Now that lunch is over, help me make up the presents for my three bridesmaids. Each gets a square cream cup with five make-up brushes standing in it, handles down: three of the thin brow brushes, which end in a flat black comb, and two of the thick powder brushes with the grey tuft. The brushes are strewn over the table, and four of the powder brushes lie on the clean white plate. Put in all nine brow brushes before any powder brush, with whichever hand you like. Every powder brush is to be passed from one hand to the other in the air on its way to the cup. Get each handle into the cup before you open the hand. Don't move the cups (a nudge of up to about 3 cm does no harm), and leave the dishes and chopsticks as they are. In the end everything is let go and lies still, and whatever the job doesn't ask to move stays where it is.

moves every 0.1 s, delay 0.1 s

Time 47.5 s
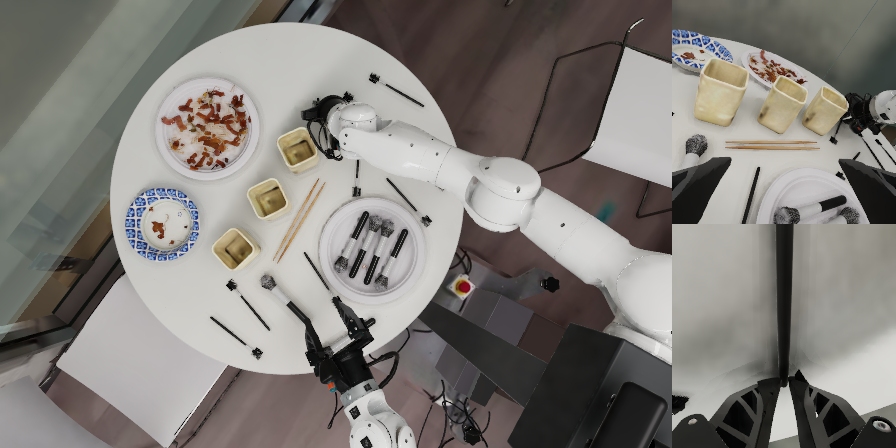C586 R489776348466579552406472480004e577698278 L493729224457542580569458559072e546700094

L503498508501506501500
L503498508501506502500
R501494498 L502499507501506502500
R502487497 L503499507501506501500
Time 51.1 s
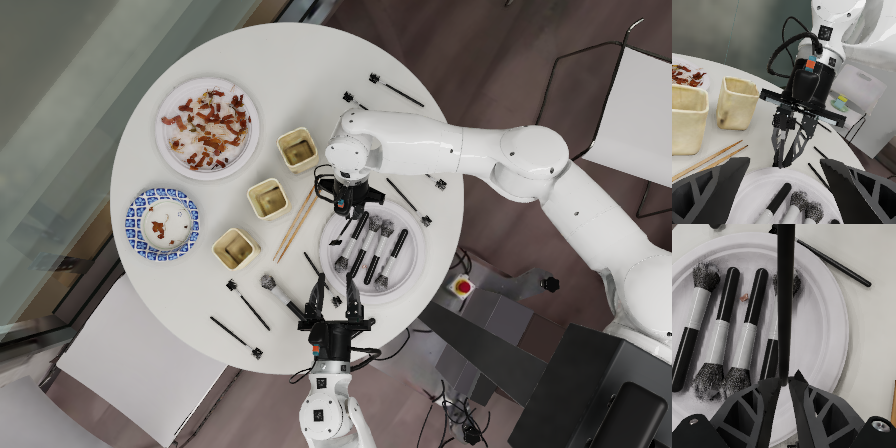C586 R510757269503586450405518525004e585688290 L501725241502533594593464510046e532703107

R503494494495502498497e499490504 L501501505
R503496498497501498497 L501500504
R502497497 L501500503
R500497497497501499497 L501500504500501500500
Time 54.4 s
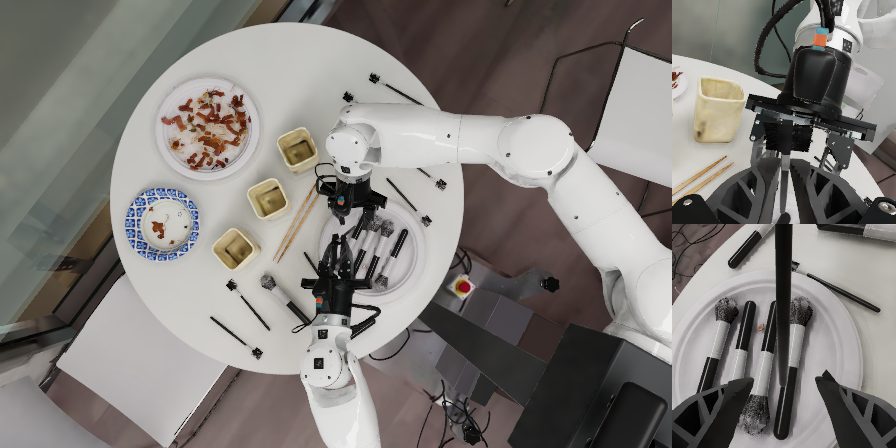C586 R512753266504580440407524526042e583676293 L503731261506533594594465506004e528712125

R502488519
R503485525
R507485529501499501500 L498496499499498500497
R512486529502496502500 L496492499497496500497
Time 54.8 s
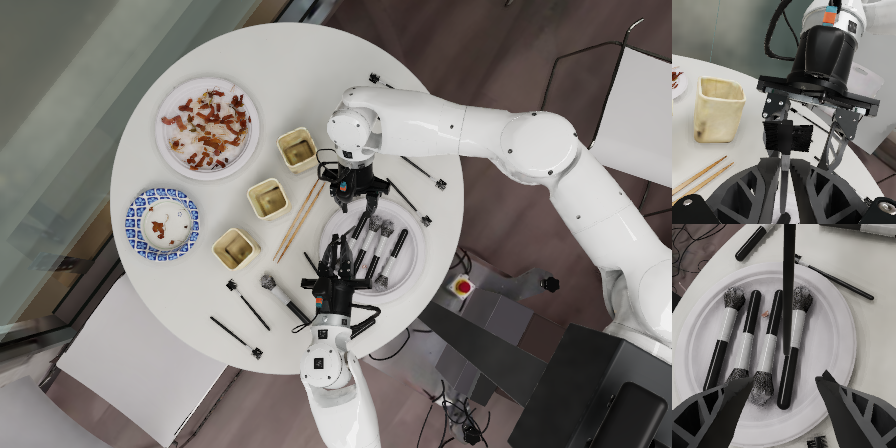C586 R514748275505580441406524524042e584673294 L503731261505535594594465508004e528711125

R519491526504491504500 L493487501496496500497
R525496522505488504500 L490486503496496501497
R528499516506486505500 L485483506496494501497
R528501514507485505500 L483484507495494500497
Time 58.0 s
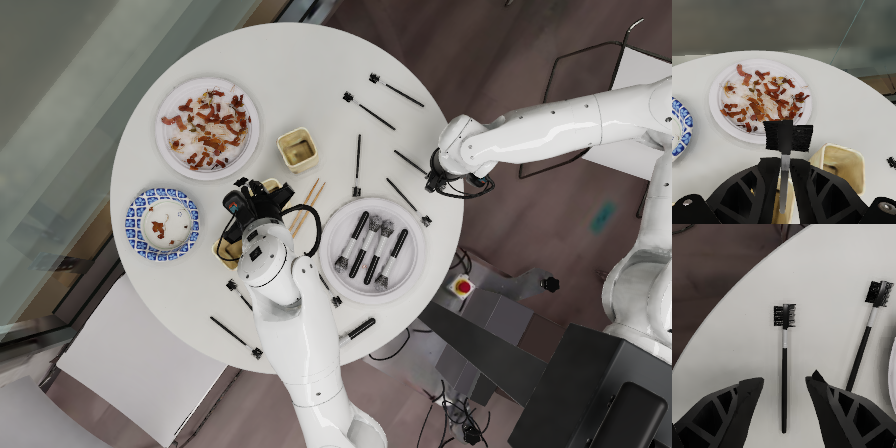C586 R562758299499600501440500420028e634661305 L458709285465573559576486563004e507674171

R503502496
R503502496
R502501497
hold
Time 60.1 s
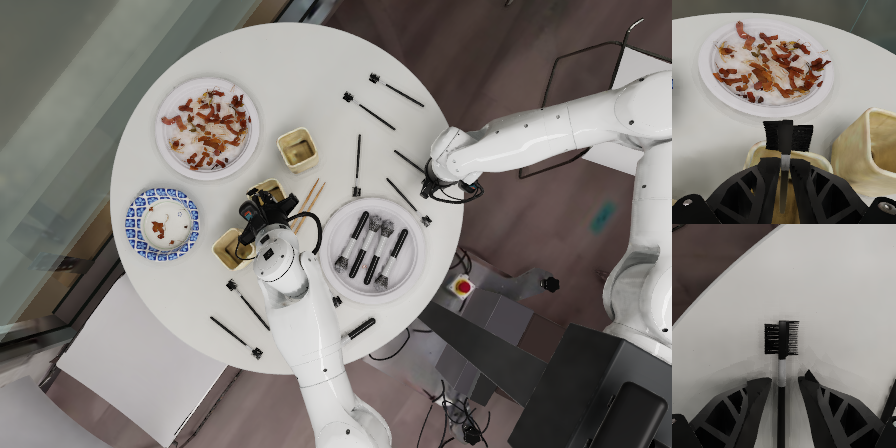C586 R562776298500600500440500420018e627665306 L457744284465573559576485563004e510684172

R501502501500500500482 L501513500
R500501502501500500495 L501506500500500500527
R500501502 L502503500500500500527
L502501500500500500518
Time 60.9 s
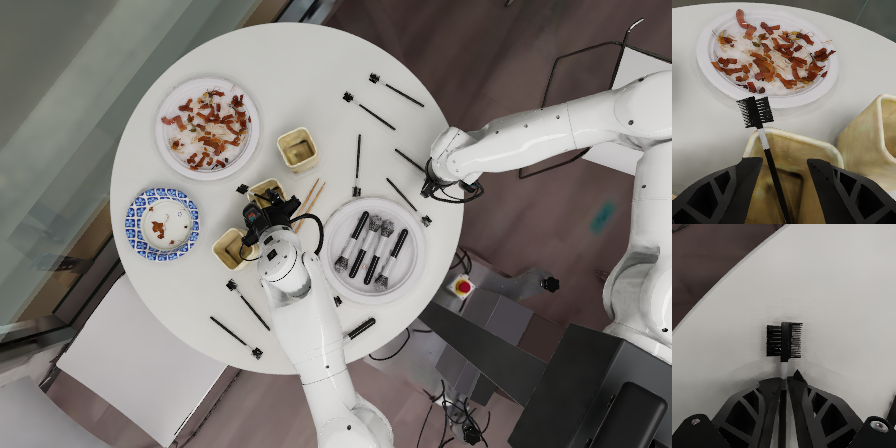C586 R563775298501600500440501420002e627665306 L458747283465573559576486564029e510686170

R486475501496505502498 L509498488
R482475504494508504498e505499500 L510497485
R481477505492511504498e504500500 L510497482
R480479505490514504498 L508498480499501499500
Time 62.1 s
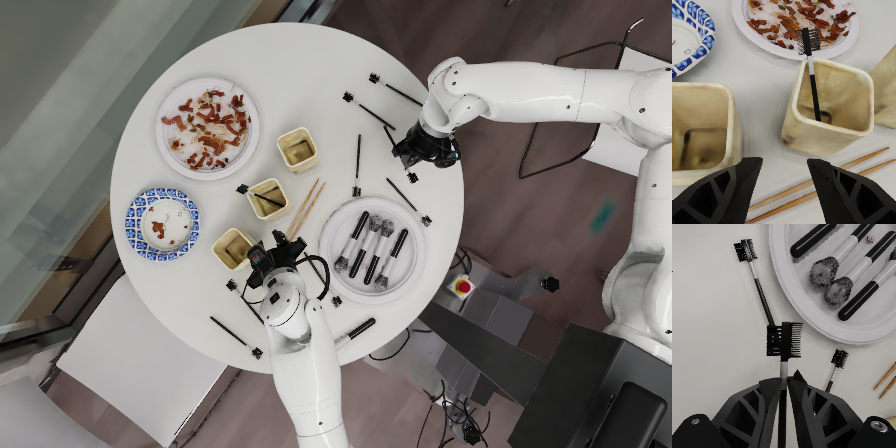C586 R540750301476590465411465471002e626662306 L461747259468579552576489565029e506685149

R477482505489514504498 L495501483497501499500
R477483505489515504498 L494501484497500499500
R477484505490515504498e498506500 L495502484497500499500
R477483505489515504498e499507500 L495502485497500499500
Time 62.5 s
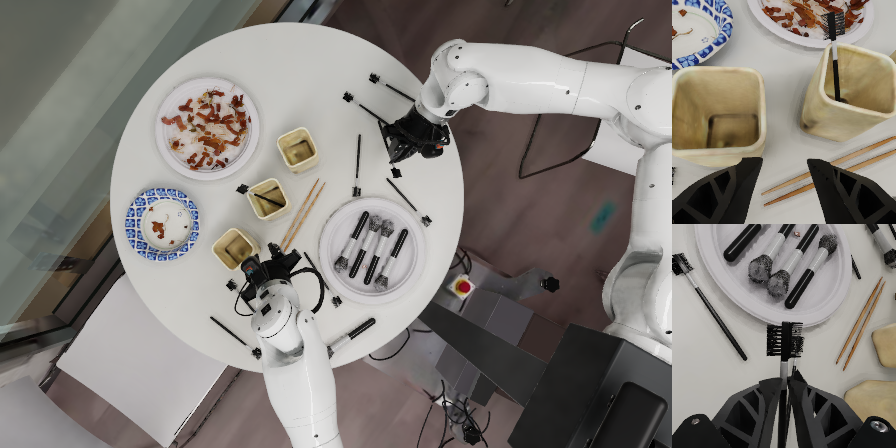C586 R531744302463582457409458497002e625663306 L459748252470582548576490565029e505684145

R477483505489515504498 L494503485496500498500
R477484505489515504498 L494503485496501498500
R477483504489514504498 L491502485497500499500e497488495
R477484505489514504498 L491503485497500499500e496487496
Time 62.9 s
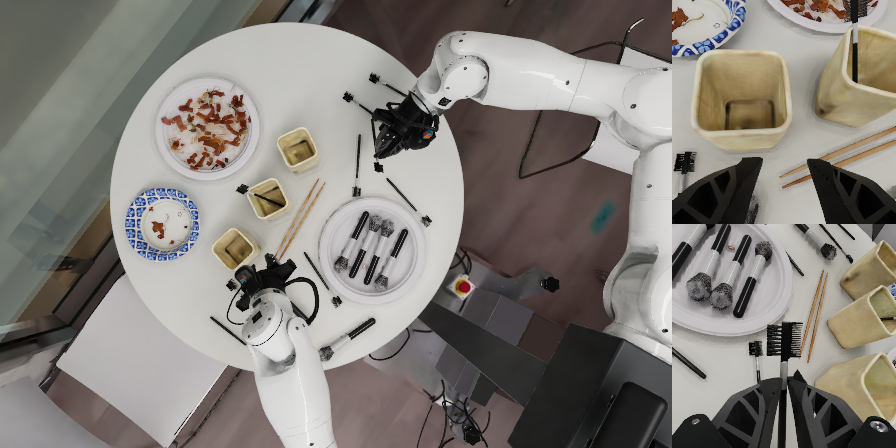C586 R521737304449572454414455524002e624664306 L457749245472585544576491565029e505682143

R476483505489515505498 L491503486496500500500
R477484505489515504498 L492504486496500499500
R477484504489514504498 L493504487496500499500
R477484504489514504498 L491503487496500499500
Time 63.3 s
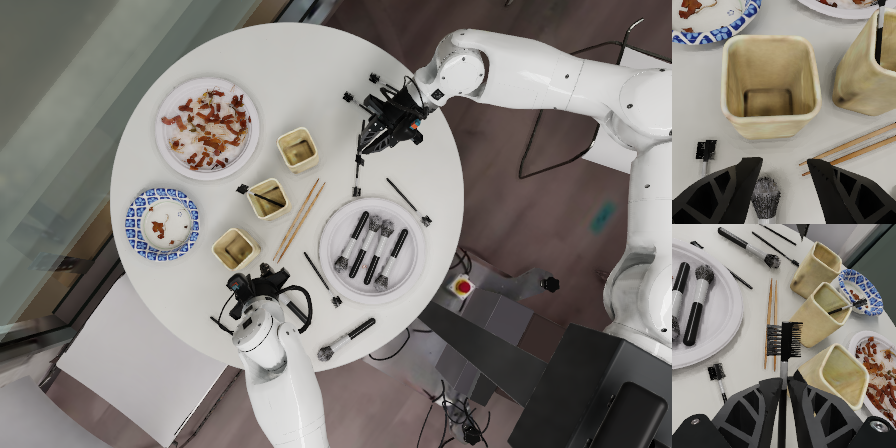C586 R511730306435561455425457550002e624665306 L454750240474588540576493565029e504678142

R477484504489515504498 L492503488497500499500e497487502
R477484503489515504498 L491503489497500499500e496485502
R477484502489514504498 L491503488496500499500
R477484503489514504498e501508499 L492503489496500499500
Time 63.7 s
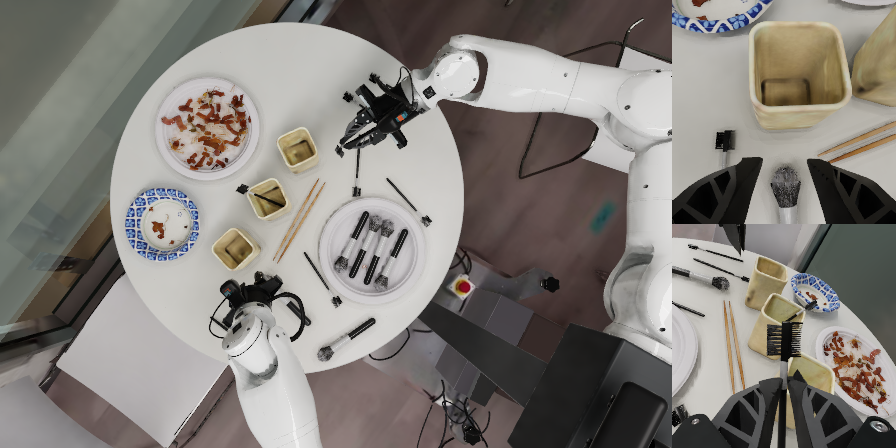C586 R502724308422551463441463572002e624667306 L451752235476590536575494565029e503674143

R477484502489514505498e500509499 L494503491496500499500
R477483501489514505498 L494503491496500499500e498488506
R477484502489514504498 L494503492496500499500e498486507
R477484501489513504498 L492503491496500500500
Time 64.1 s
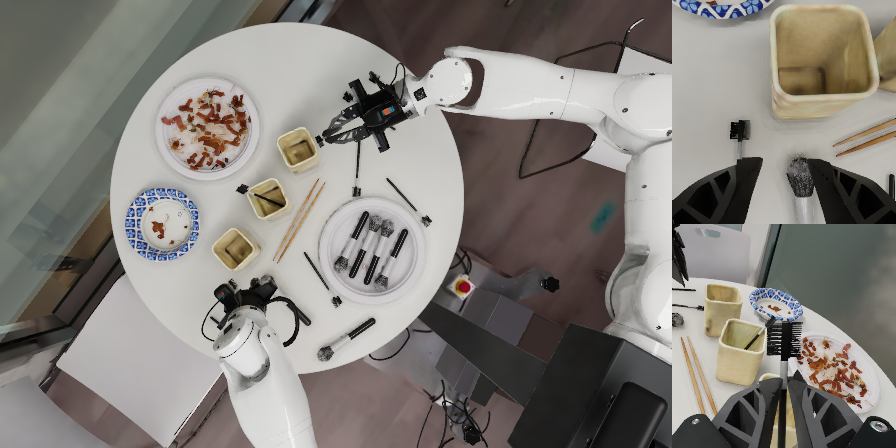C586 R492718310413541474461474588002e623669306 L448753232477592531575496566029e503672145

R477484501489513504498 L494504492496500499500
R477484502489514505498 L494504492496500499500
R477484501489514505498 L494502494497500499500e499489509
R479486500489513504498 L495503494497500499500e499487509
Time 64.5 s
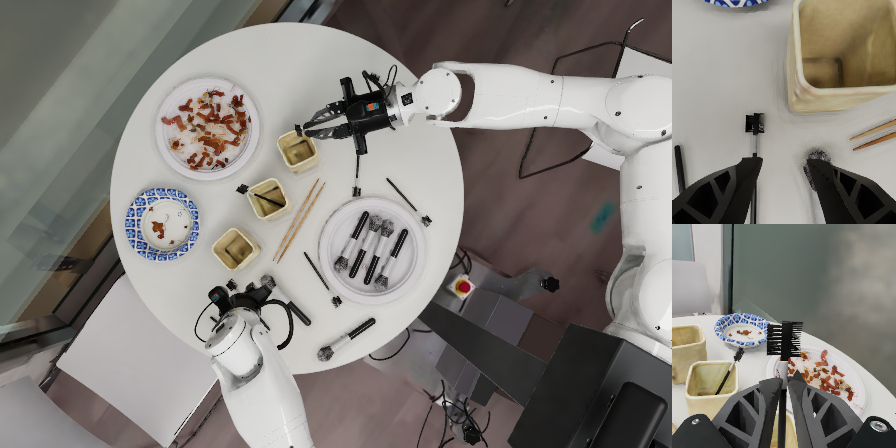C586 R483713312406532488483487598002e620670305 L447755229480594527575497566029e502670147

R482487500490512504499 L494502493497501500500
R488491499493508502499 L496502495
R490493498494506502499 L495503495498500500500
R490491500494508503499e496509499 L496505495e500492508
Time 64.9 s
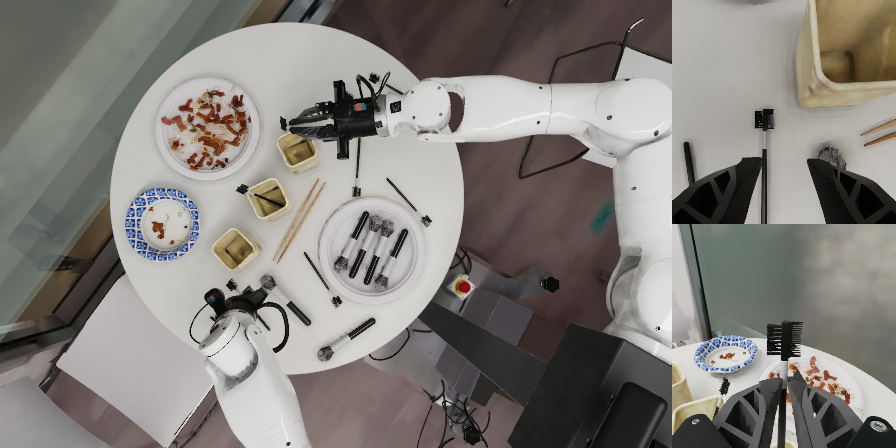C586 R477709313404528498498499600002e618672305 L444756226480595524576499565029e502667150

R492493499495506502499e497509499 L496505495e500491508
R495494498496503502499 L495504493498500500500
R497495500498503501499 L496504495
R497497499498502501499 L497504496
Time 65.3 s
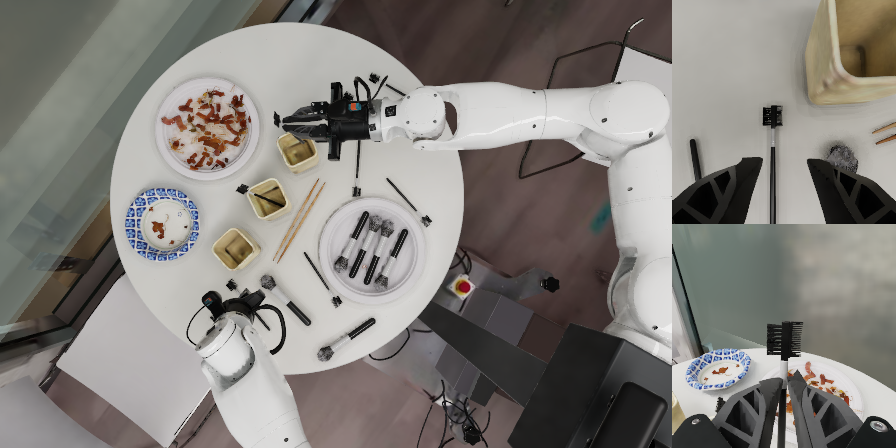C586 R475708314404526504505504600002e616674305 L443757225481595524576499565029e502665152

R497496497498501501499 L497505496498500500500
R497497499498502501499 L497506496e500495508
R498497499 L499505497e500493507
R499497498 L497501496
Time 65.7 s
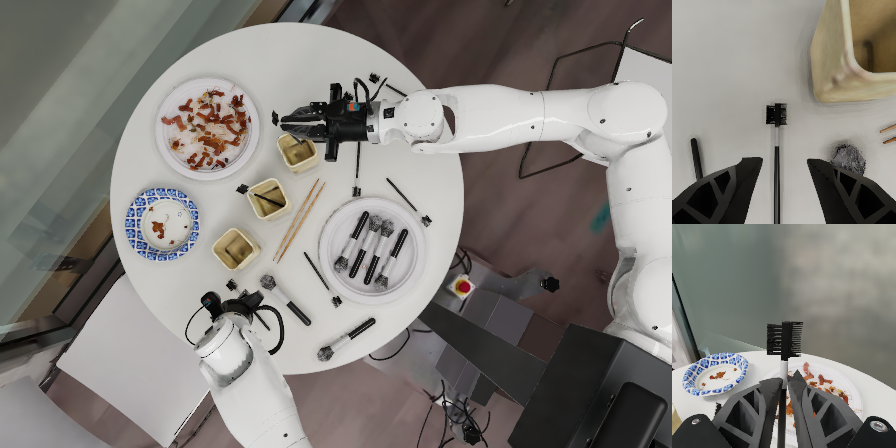C586 R474707313404526506507506600002e616675305 L442760223481596522576500565029e502664153

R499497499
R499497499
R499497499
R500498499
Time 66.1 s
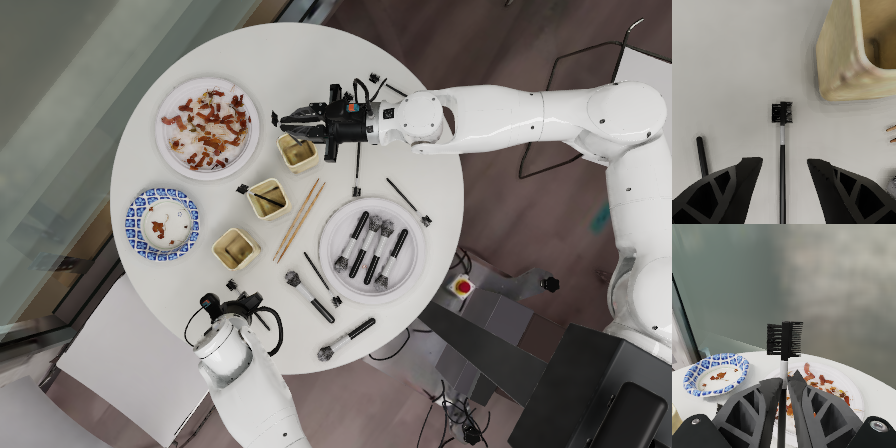C586 R474707313403525505507506600002e616675305 L442759223481596522576500565029e502664154

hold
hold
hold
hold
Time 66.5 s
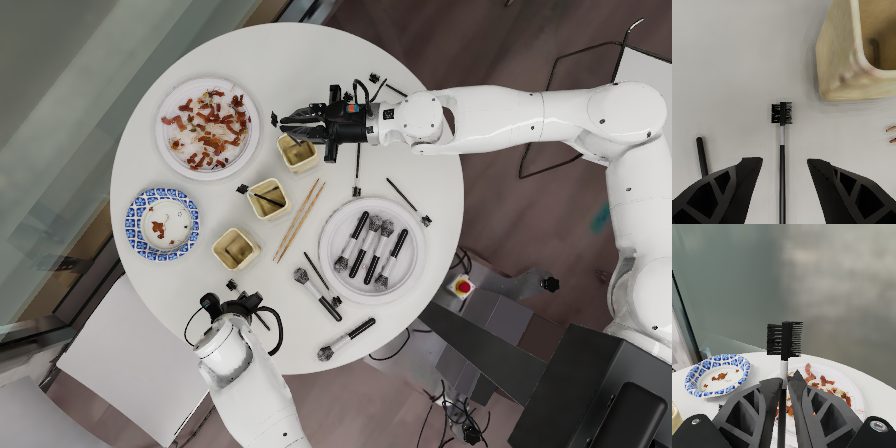C586 R474707313403525505507506600002e616675304 L442759223481596522576500565029e502664154

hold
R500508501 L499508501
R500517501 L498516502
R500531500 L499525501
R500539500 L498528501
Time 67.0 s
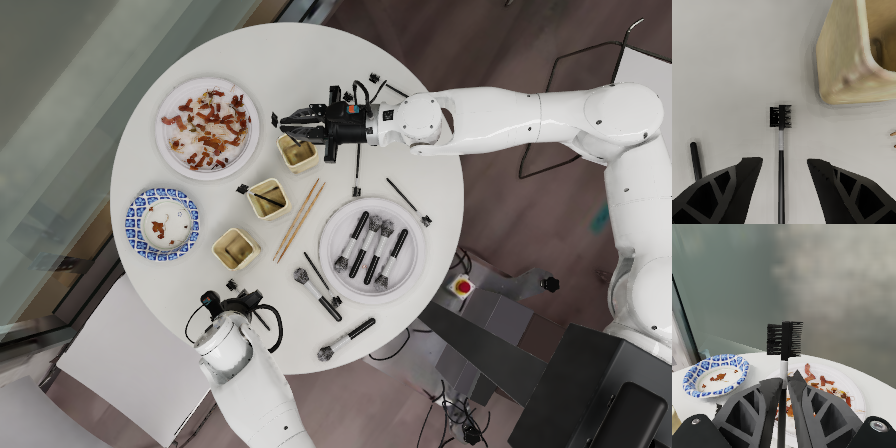C586 R473711313403524505507507600002e615677304 L441764224481596522576500565029e503667157

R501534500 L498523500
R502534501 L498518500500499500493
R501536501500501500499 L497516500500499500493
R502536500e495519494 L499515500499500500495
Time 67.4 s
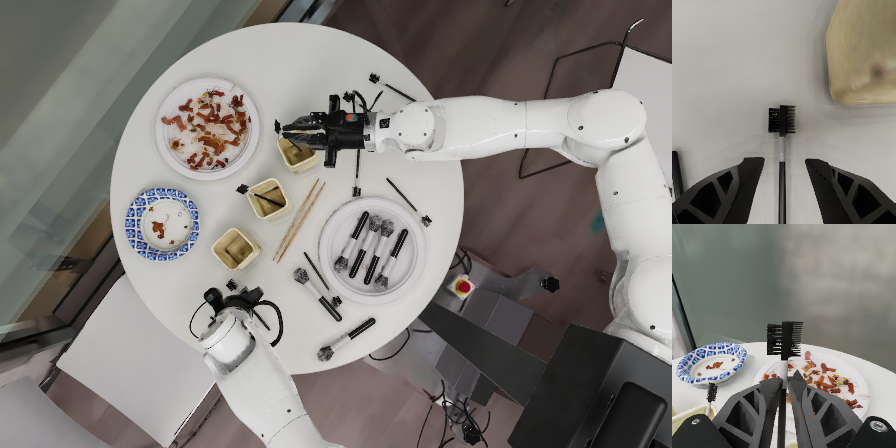C586 R473725313403523506508507599002e612682302 L440772225481596522575500566023e504672161

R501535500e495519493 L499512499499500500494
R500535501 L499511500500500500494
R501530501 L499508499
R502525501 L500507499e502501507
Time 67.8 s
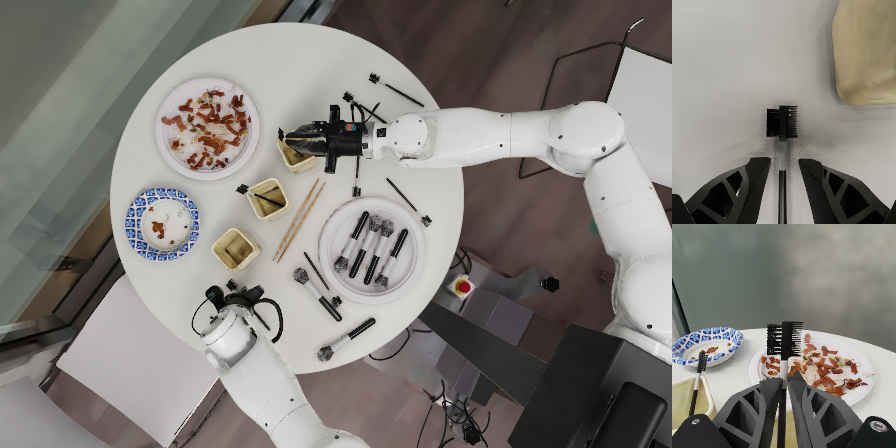C586 R474737313403524506508507599002e609688300 L440776225481596522575500566017e505675165

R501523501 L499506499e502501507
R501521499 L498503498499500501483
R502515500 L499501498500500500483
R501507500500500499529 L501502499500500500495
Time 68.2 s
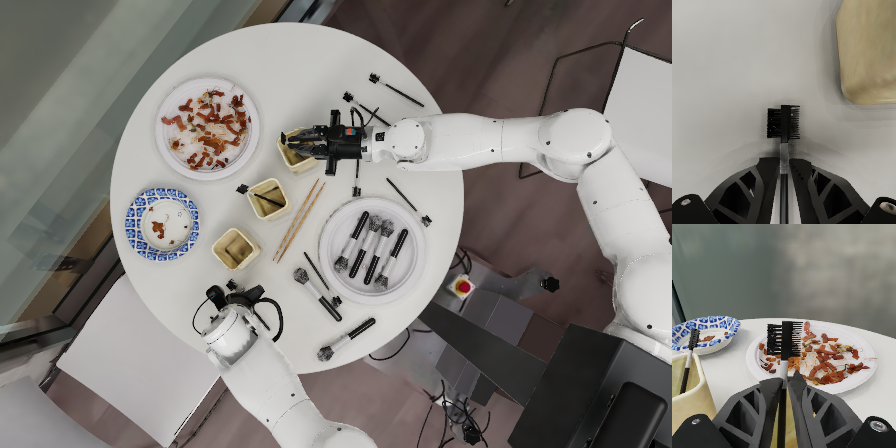C586 R474743313403524506508507599002e607691298 L440777226481596522576500566004e506676166

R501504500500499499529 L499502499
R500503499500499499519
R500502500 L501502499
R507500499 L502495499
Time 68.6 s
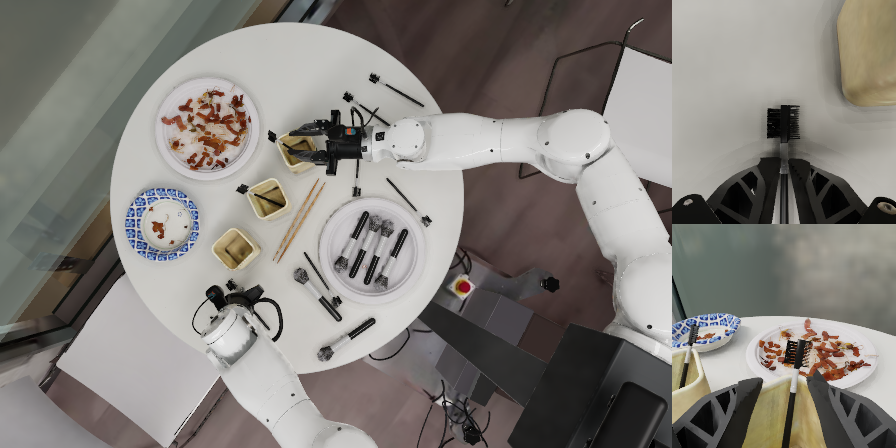C586 R474744313403525506508507599029e608690299 L439777225480595522575500566004e505675165

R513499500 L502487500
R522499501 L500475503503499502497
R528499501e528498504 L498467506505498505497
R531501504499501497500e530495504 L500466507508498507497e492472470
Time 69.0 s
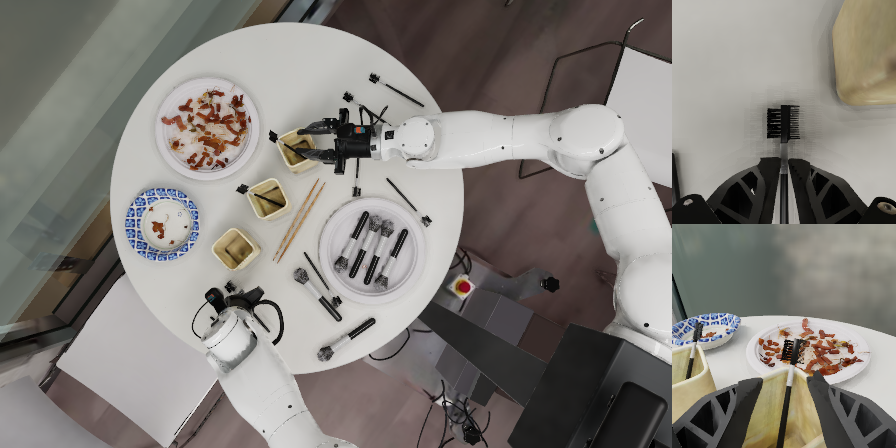C586 R482743314403525506508507599029e615688300 L439769224476594523574502567004e503669159

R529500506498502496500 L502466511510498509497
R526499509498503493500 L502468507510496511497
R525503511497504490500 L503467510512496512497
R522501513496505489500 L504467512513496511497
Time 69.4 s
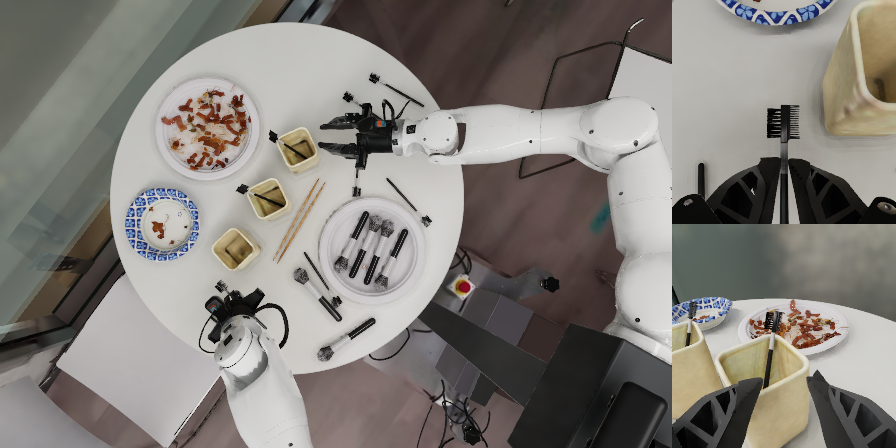C586 R494744319407536510514509599029e625684302 L438756227459584535569503572004e502661146

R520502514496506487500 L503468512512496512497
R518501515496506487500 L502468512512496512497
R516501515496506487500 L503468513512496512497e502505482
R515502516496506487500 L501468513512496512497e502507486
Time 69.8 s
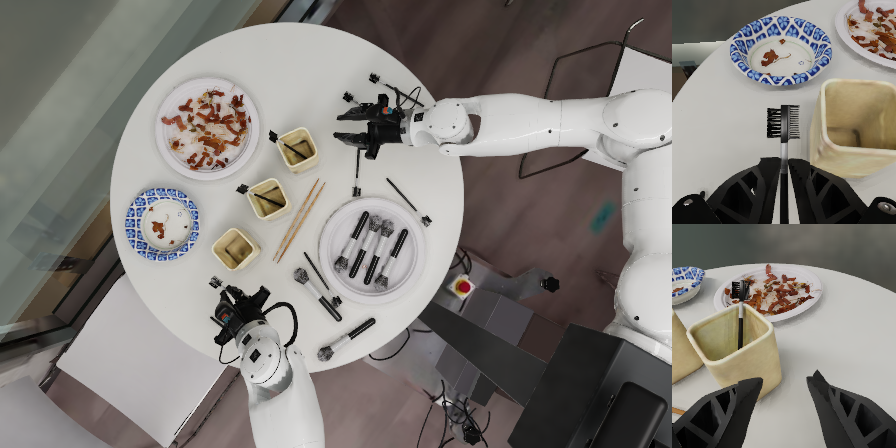C586 R502747325418555515525511596029e629680303 L438743232442568545563503577004e503660137

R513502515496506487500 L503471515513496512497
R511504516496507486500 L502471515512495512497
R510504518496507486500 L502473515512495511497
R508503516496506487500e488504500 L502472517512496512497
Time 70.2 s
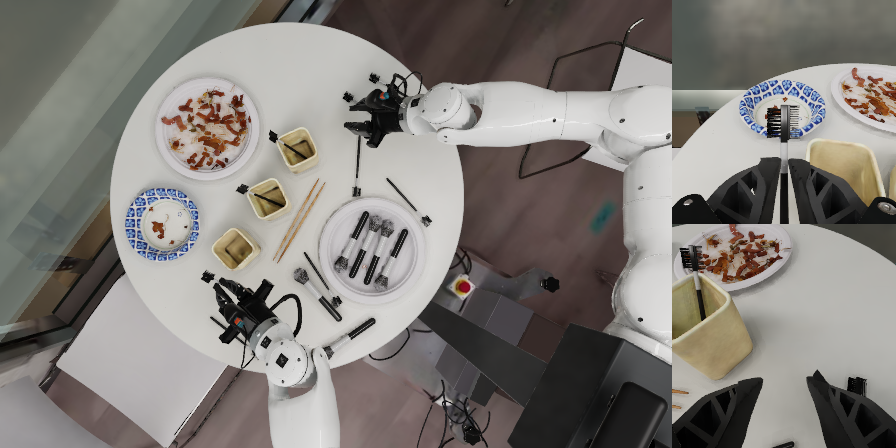C586 R508750331434573518536510593029e626678304 L438730237427547550557499582004e503662135

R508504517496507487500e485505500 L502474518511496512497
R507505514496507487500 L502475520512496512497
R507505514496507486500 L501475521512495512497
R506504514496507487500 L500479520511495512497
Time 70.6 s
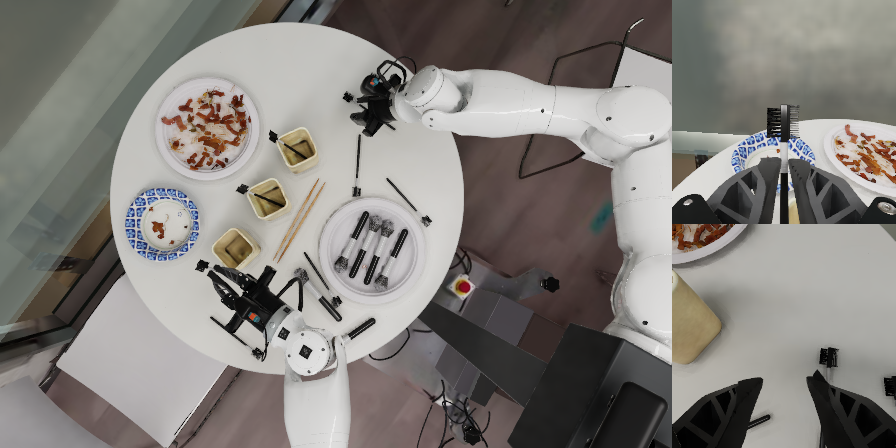C586 R512752337453586519547507588029e619679304 L438719245417523551551495586004e502666141

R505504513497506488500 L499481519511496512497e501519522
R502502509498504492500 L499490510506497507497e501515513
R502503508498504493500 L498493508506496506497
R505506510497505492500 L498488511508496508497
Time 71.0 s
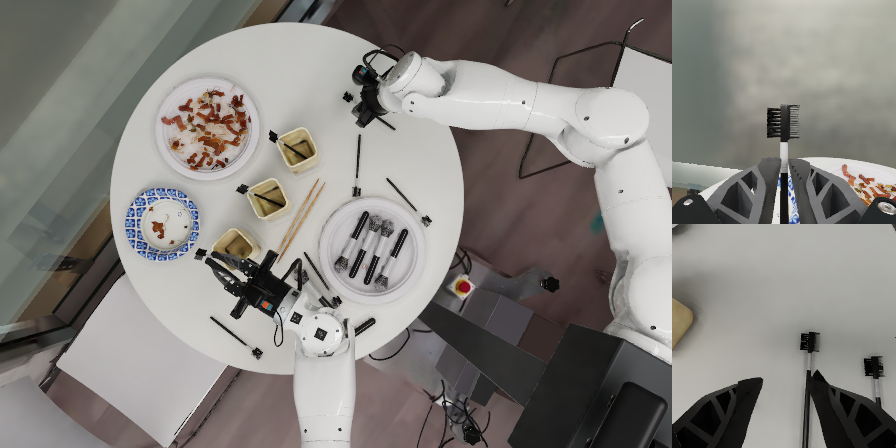C586 R514754341467593518554503584029e610678303 L438713250412505548547492588004e503671148

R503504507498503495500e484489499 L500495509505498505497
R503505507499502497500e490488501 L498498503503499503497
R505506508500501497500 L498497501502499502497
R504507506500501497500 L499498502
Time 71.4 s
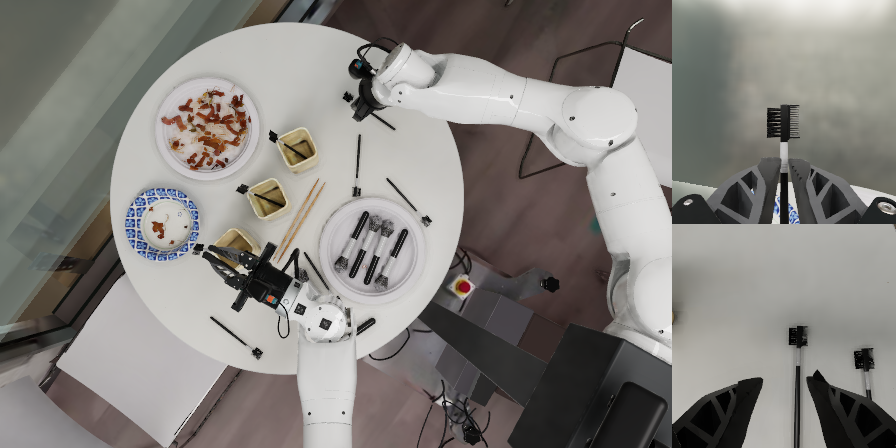C586 R515756343473595517557502582029e605676302 L438712253412498547547489588004e503673152

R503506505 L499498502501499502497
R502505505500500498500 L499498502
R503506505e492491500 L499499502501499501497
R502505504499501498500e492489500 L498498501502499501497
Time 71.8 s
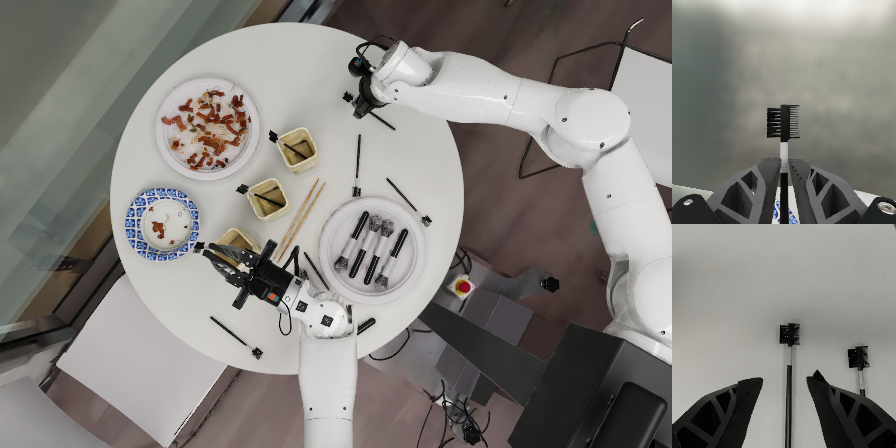C586 R515758345474595517557501582029e603676302 L438711253411496546546489588004e503674154

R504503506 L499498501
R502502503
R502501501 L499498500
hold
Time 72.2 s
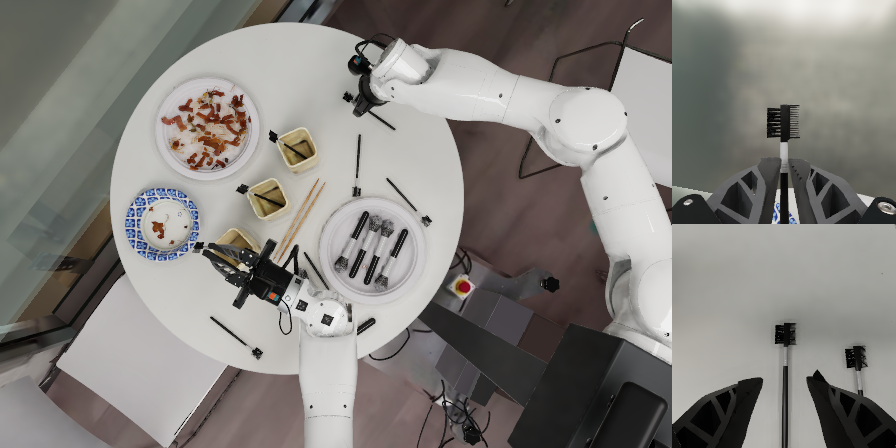C586 R516759346476596517558500582029e601674302 L438711253411495545546488588004e504675155

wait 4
R500508501 L500509501
R499515501 L500519501
R500522502 L501532500
R500524503 L500538499
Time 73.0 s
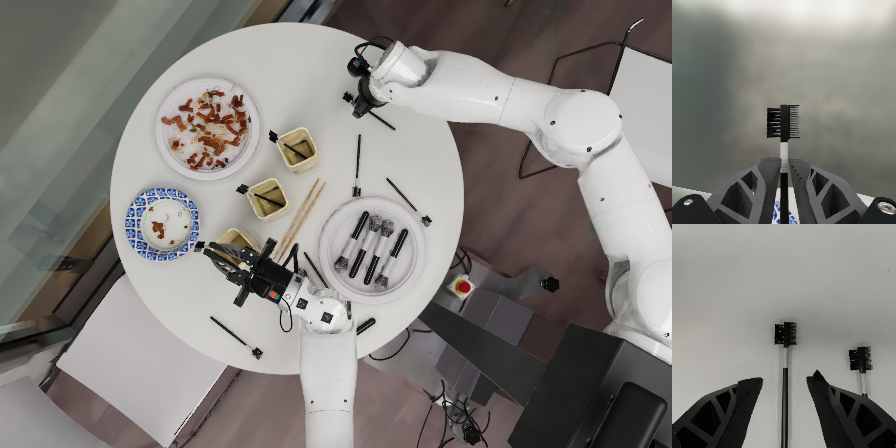C586 R515764346476596517557500582029e599676301 L438717254411494545546487588004e505679156

R501523503 L500536498e510529505
R500519502500501500493 L500535498e512531504
R499516502500501500493e489502495 L499537498
R499514502500501500495e489501495 L500533499500500501497
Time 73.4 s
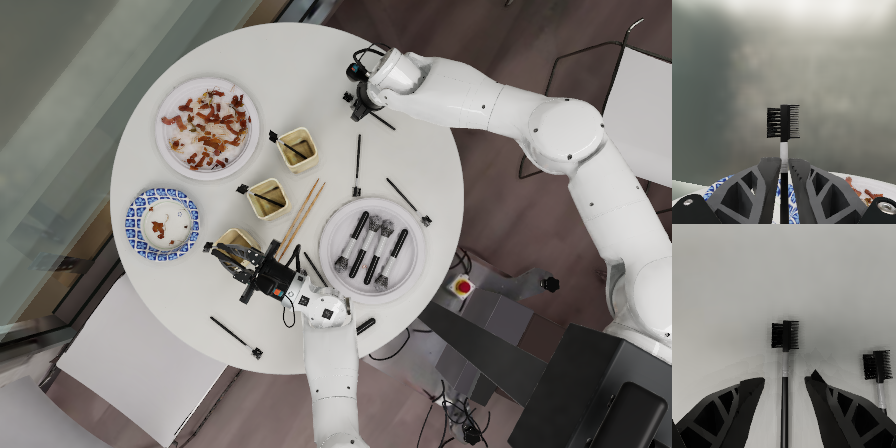C586 R515772346476596516558501581023e595679299 L438731254411494546546488588004e509689159

R500511504501500499494 L499528498
R500510503501500500494 L499527498
R500509502501500500495 L500520499e511519502
R500507501 L500513499e509516498
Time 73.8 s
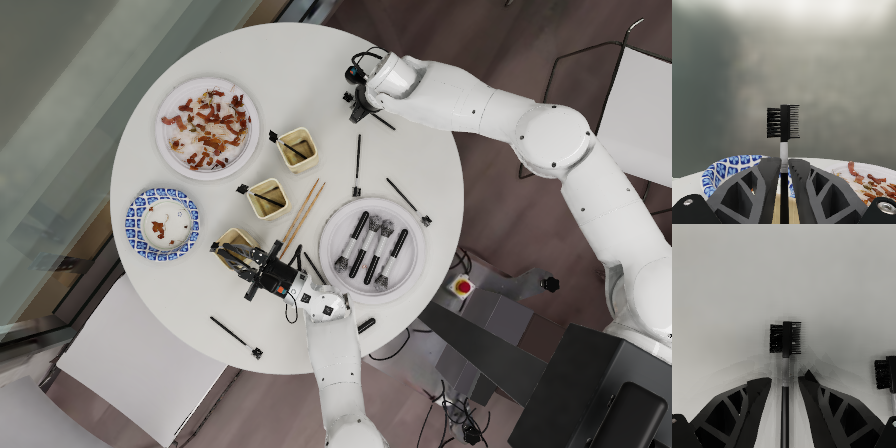C586 R514776347476596517558500581016e592680297 L438741254412493546547489588004e513696163

R499503501500501500484 L498507497500499499527
R500502501500501500484 L499503499500499499527
L500501500500500500518
R501501499 L501501500
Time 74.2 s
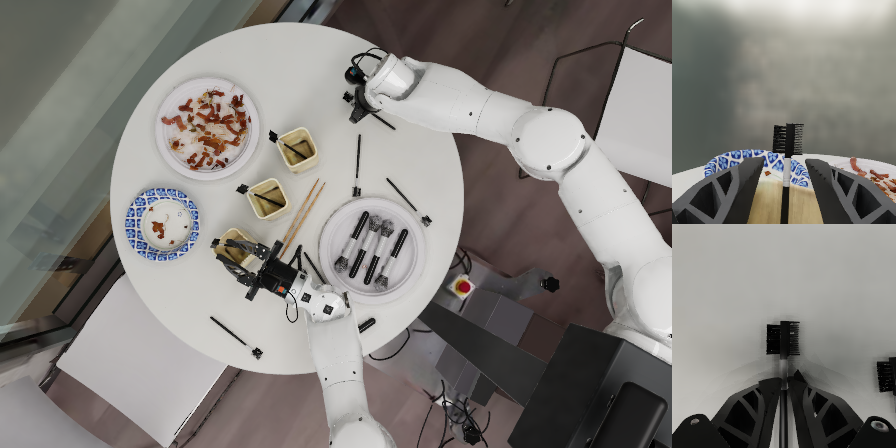C586 R514777348476596517558500581003e591680296 L437742254411493545546488588029e514699162

R501501499e497495500 L506500496
Re496494500 L512499492e499504484
R500494499 L520497485e497503474
R498487498 L524499477
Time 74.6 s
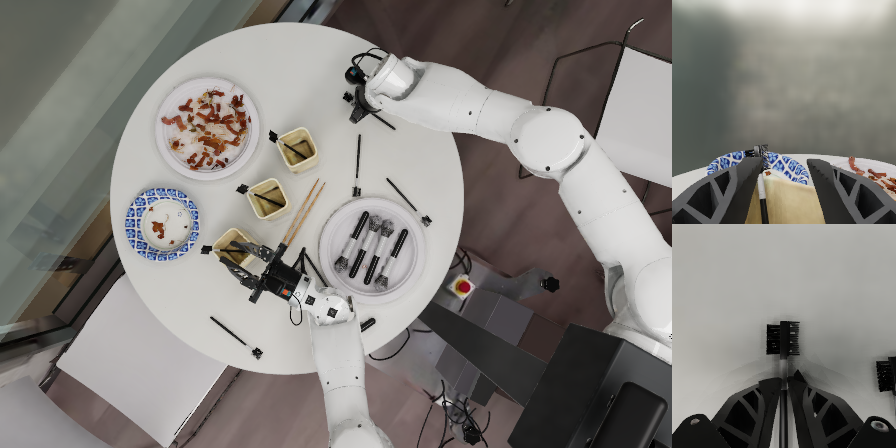C586 R515777347477596518558499581003e592678297 L442741250411493545545489588029e513699156

R492476493501499504498 L524501474498501496500
R487469489502498507498 L522503472496502494500
R490480489500498505498 L512499483497502496500e498496472
R488483486500498506498 L509500487497502495500e499496475
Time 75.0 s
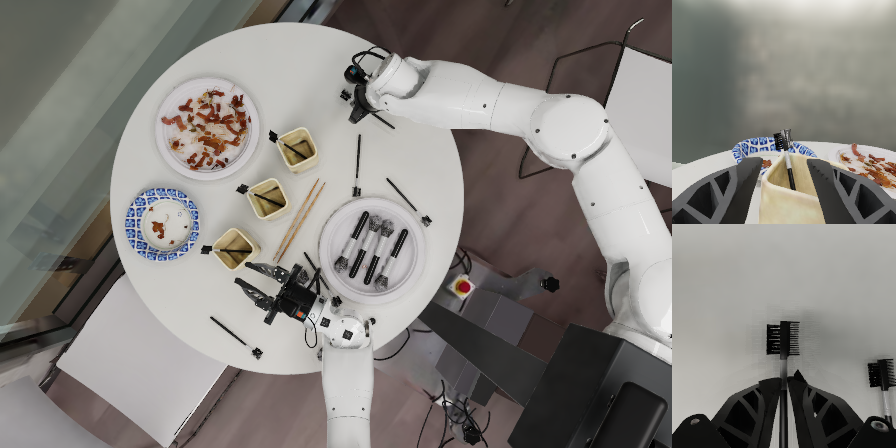C586 R511767345471594519556501583003e598674301 L449742240411499546546490588029e511696143

R486478483502497509498 L509502481496502493500
R485477481502497509498 L507503479495502494500
R485480479502497509498 L507502481495503494500
R483480477503496511498 L507504480495503493500
